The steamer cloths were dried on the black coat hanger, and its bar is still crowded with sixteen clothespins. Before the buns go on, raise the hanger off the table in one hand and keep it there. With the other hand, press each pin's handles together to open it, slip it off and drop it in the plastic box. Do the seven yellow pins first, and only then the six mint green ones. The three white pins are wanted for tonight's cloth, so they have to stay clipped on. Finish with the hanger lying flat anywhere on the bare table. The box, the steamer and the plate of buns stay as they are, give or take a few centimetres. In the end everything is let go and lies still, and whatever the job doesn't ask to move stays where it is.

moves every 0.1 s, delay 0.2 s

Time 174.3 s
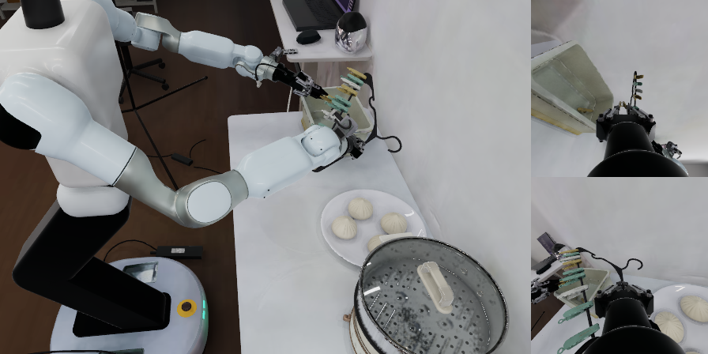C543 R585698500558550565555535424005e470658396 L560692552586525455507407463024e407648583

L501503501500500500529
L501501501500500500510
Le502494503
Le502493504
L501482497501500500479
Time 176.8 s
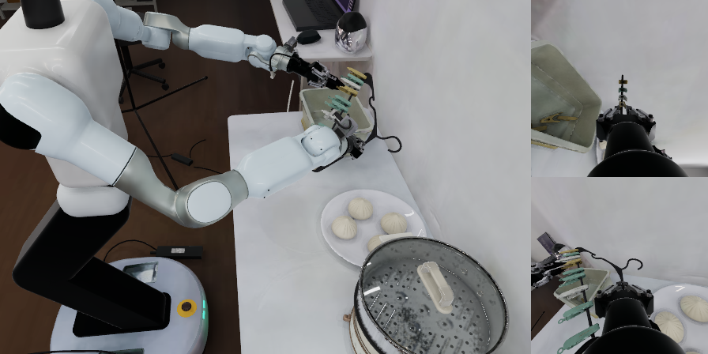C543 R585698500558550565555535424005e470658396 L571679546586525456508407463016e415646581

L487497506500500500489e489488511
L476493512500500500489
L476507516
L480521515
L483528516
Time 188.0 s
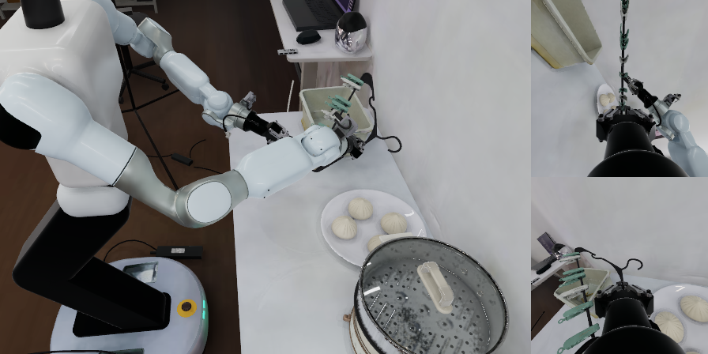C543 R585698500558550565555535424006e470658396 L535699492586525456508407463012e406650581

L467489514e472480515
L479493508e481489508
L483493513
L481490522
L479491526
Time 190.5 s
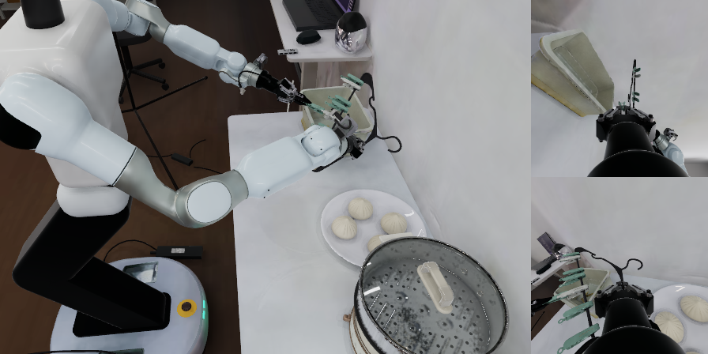C543 R585698500558550565555535424006e470658396 L547694544586525455508407463012e399638589

L522501517500499500514e514514490
L528503517500500500511e521516487
L523499516500499499508
L511498511501498500540
L503501503500499500540
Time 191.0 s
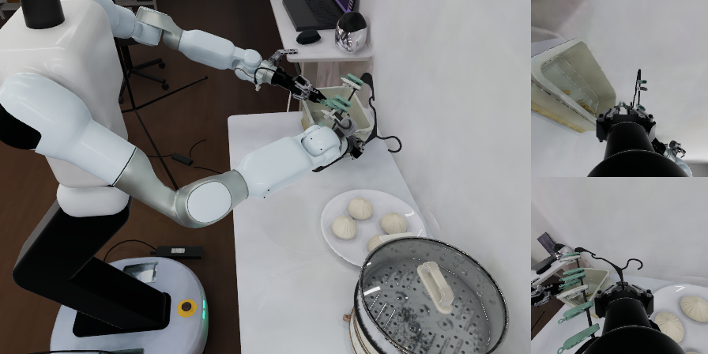C543 R585698500558550565555535424006e470658396 L559694552586525455508407463024e408644585

L501500500500500500528
L501500500500500500510
hold
L500501501
L490501490
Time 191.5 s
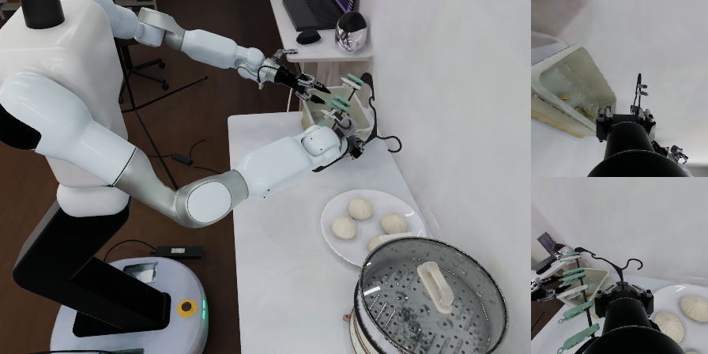C543 R585698500558550565555535424005e470658396 L561694554587525457508407463063e410644584

L480502478
L482501479
L482500478500501500492
L479499477500500500492
L476500471500501500494
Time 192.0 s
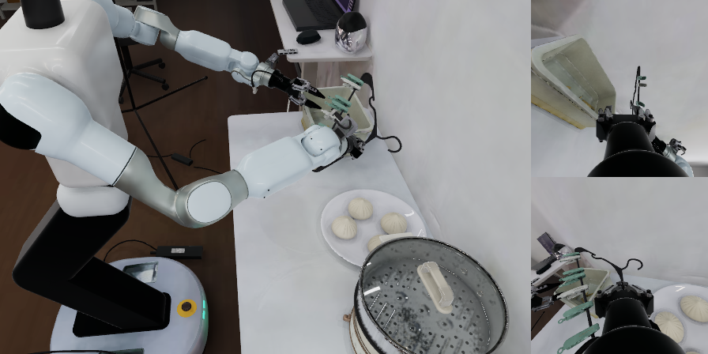C543 R585698500558550565555535424005e470658396 L555695548587525457508408463063e405643586

L477500469500501500494
L477500468499501500495
L477501468
L478503467500501500494
L480504466500501500494
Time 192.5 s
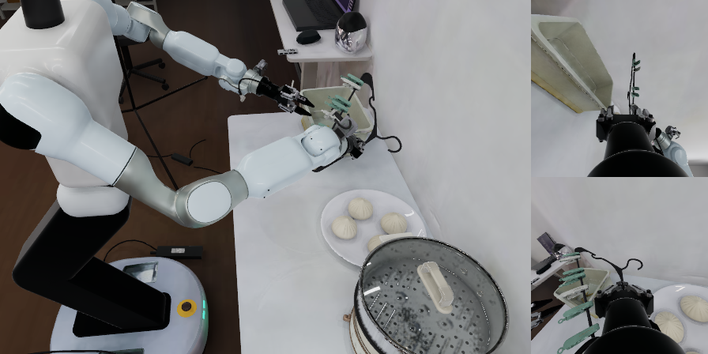C543 R585698500558550565555535424005e470658396 L545695535587525457508408463053e398641588

L480503465
L484504465500501500494
L488504465500501500495e496516492
L491504470e496516491
L494501478
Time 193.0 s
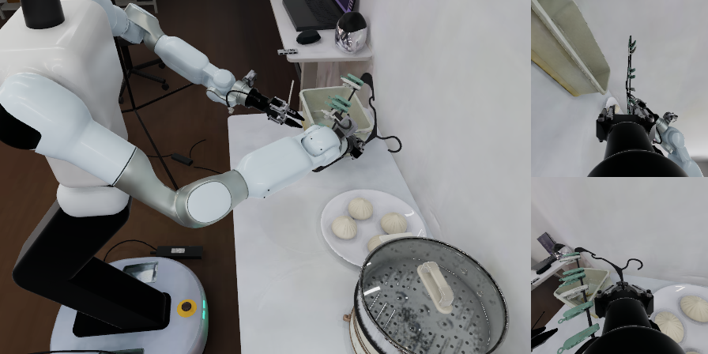C543 R585698500558550565555535424005e470658396 L536697519587525457507408462045e395643587

L497499488
L499490483
L501483475
L501484478
L500492491
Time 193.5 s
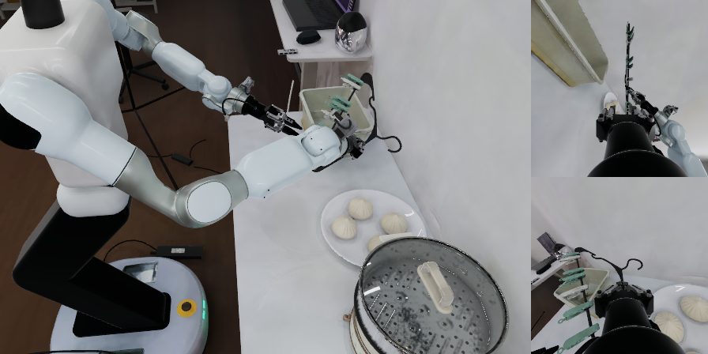C543 R585698500558550565555535424005e470658396 L535697509587526457508408462043e395648584

hold
hold
L511503494
L522505489
L524506488
L522506491
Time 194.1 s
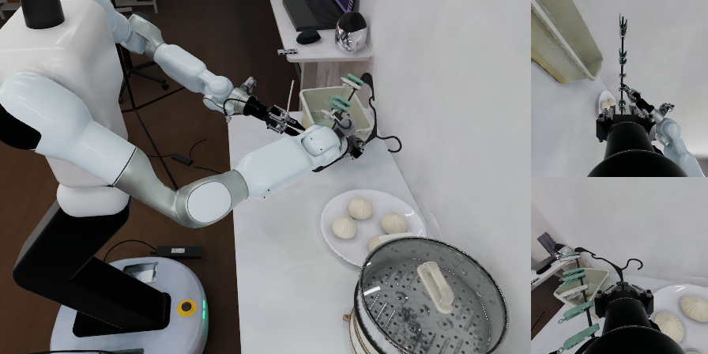C543 R585698500558550565555535424005e470658396 L538694503586525456507408462043e398650582

L513504495500500500487
L505502499500500500487
L501502501500500500461
L500501500500500500468
L499500499500500500481
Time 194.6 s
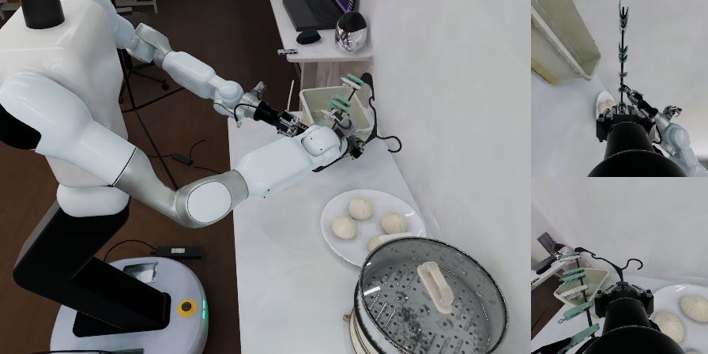C543 R585698500558550565555535424005e470658396 L545696500587525456507408462026e404655578

L498500500500500500488
L486497506500500500488
L475493512500500500488
L477502521
L482511525e479491508
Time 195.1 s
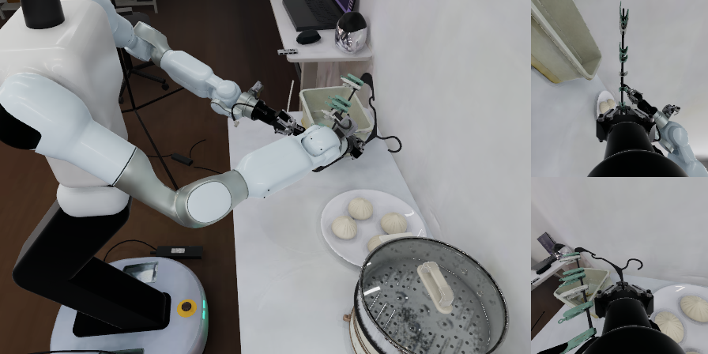C543 R585698500558550565555535424005e470658396 L541696502586525456507408462013e401654579

L488515523e484496504
L502508527
L514500531
L521498537
L521496535
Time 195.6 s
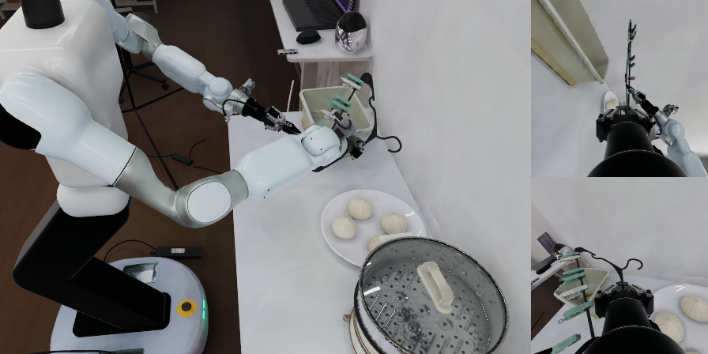C543 R585698500558550565555535424005e470658396 L535699512586525455507407463013e395649583

L521496535
L522495535
L522495536
L522494536
L522494534e508505496
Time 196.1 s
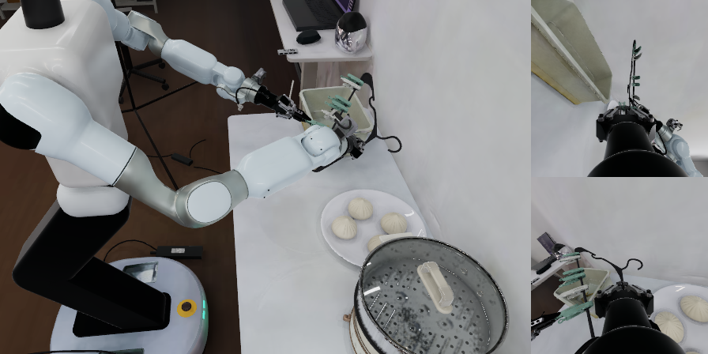C543 R585698500558550565555535424005e470658396 L545698528586525455507408463013e398648584

L522494534e510506495
L522494535
L522494535
L521494534500499500514
L521495534500499500510
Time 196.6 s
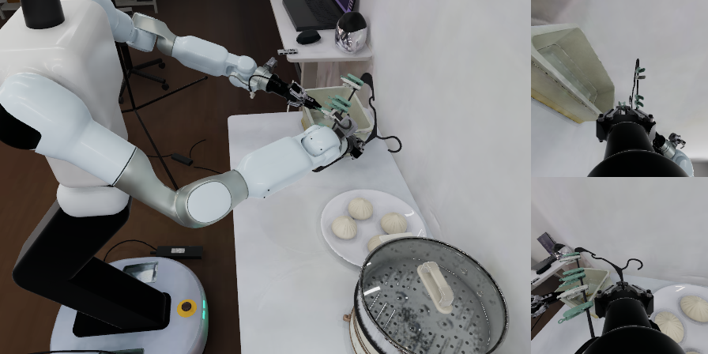C543 R585698500558550565555535424005e470658396 L555696544586525455507408463013e403648583

L514497523500498499540
L506500510500499500540
L501501502500500500530
L501499502500500500512
hold
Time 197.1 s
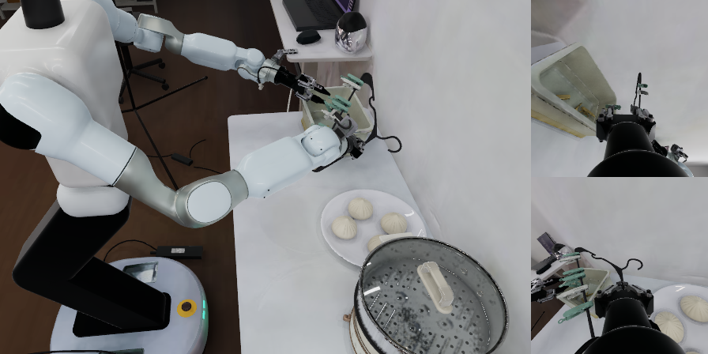C543 R585698500558550565555535424005e470658396 L561695554586525456507408463056e409648582

hold
L489500491
L479499481e481491510
L482499482e485492508
L482499478500501500490
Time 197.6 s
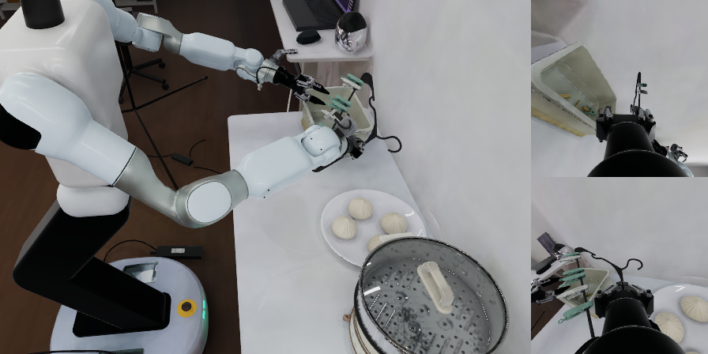C543 R585698500558550565555535424005e470658396 L559694552587525457508407463063e407648582

L478499475500500500490
L475498471500501500492
L477497470500501500492
L479497468500500500494
L480497467
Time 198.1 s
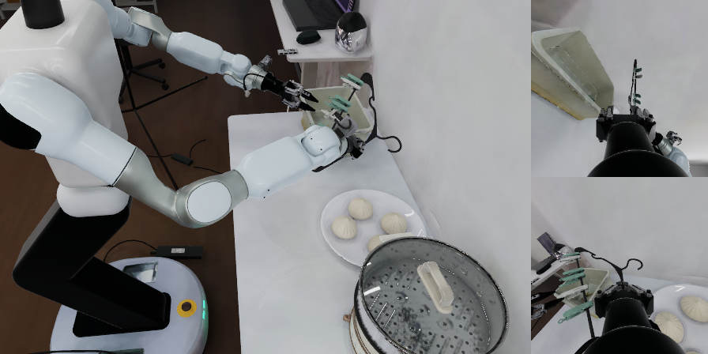C543 R585698500558550565555535424005e470658396 L549694541587525457508408462053e399645586

L484498465499501500493
L488500468499501500493
L491501470499501500495e496512493
L493501476e496512493
L499489476
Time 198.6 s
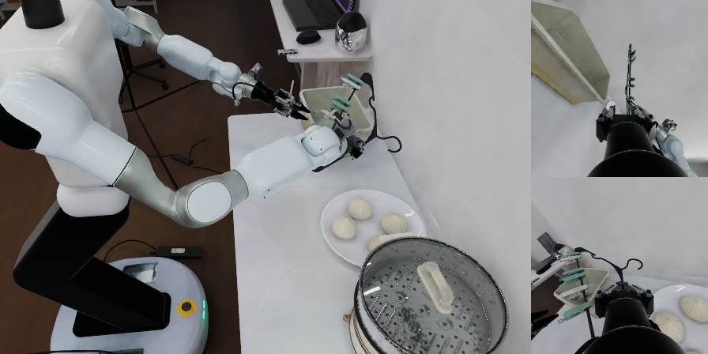C543 R585698500558550565555535424005e470658396 L541694526587525457508408462043e395645586

L503480473
L503481480
L502490492
L501498501
hold
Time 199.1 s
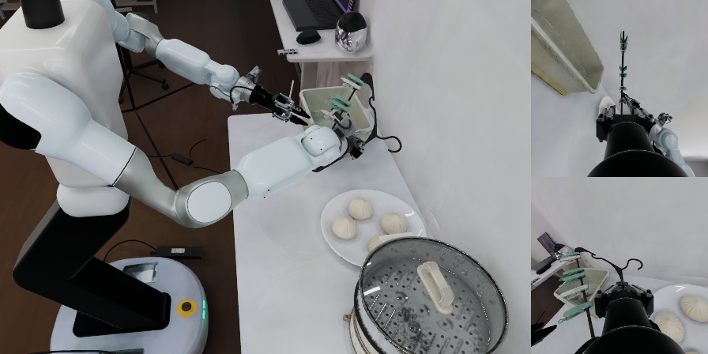C543 R585698500558550565555535424005e470658396 L541690515586525456508407463043e396649583

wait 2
L512502496
L523505490
L524506488
L521507490
L512505495500500501487
L504503498500500501487
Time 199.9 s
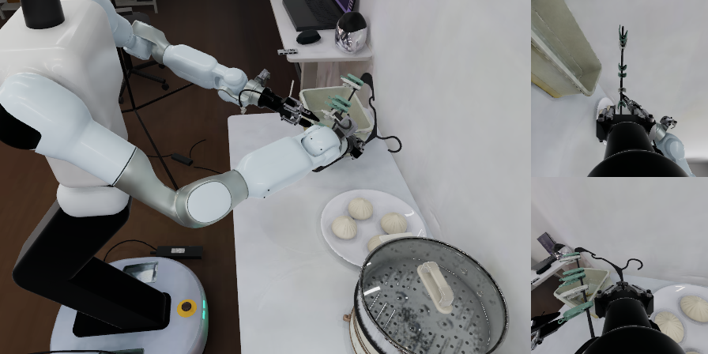C543 R585698500558550565555535424005e470658396 L549691512587524456507407463043e401654579

L500501500500500500462
L499502499500500500468
L499501500500500500481
L498501500500500500488
L486498505500500500488
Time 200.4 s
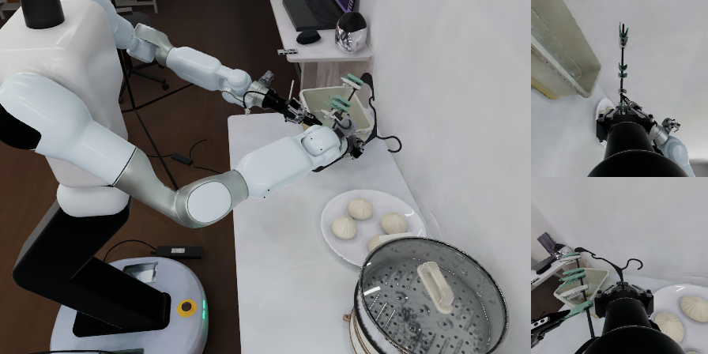C543 R585698500558550565555535424005e470658396 L551692511587525457508407463013e403655578

L475494511500500500488
L476502520
L482511524
L487515521e485496504
L502509525e494501500
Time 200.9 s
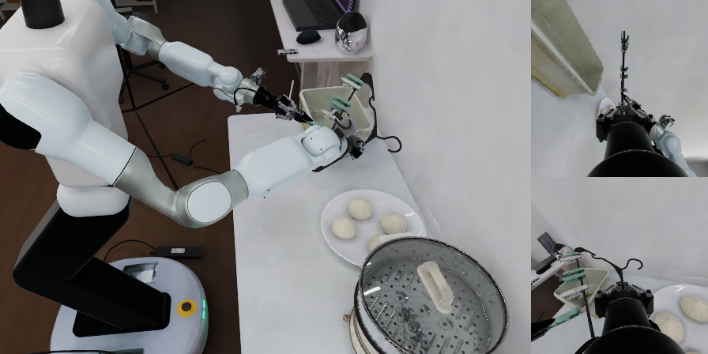C543 R585698500558550565555535424005e470658396 L543692516587524456507407463013e397651582

L514503530
L519500534
L520499534
L521498533
L521497533
